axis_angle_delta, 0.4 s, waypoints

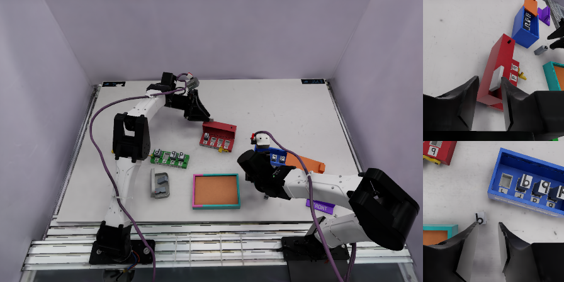R 263 -138 63, 78 -1 -63, 0 -100 3, 29. L 489 31 92, -13 -97 -18, -91 5 41, 35. Camera -172 7 881, 56 1 -83, -2 -100 -2

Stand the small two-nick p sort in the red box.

right position: -6.9 -3.4 3.2; rotation: 0.21 0.70 -0.69 26.1; gripper: 2.9
left position: 0.0 0.0 0.0; rotation: -0.92 -0.04 -0.40 0.1; gripper: 3.5
